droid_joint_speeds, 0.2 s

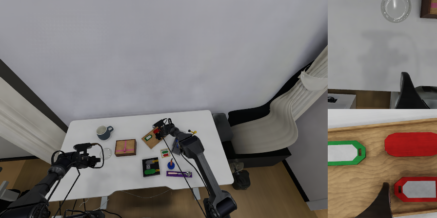R joints 20 156 -111 9 26 -18, 520 -79 26, 34 22 -92, 54 -84 0, 72. L joints 6 81 -39 2 37 0, 268 325 231, 25 1 -97, 5 -100 0, 37. Camera -44 -66 1058, 61 -4 -79, -9 -100 -2

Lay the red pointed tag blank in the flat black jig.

[0.00, 0.01, -0.01, 0.00, 0.01, 0.00, 0.28, 0.00, 0.00, 0.00, 0.00, 0.00, 0.00, 0.63]
